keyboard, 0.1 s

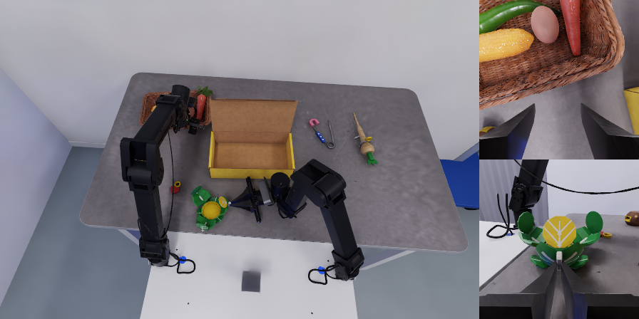R -9 917 353, -98 6 -21, -21 1 98, 6. L -204 866 649, -5 93 36, 96 14 -24, 52. Camera 957, 1 86 50, 100 -2 0

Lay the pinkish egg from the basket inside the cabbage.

R> x6 L> f1 w8 i1 q1 l1
